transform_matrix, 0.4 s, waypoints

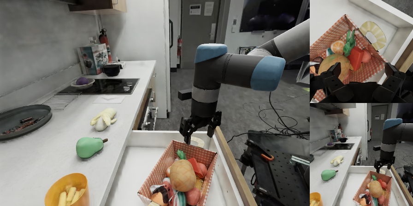R 404 30 212, 2 2 -100, -71 -70 -2, 85. Camera 372 459 566, 36 -81 -46, -92 -38 -5
matrix: 0.700 -0.714 0.018 0.404 -0.714 -0.700 0.015 0.030 0.002 -0.024 -1.000 0.212; gripper: 0.085

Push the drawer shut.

matrix: 0.978 -0.206 0.035 0.342 -0.207 -0.978 0.024 -0.054 0.030 -0.031 -0.999 0.204
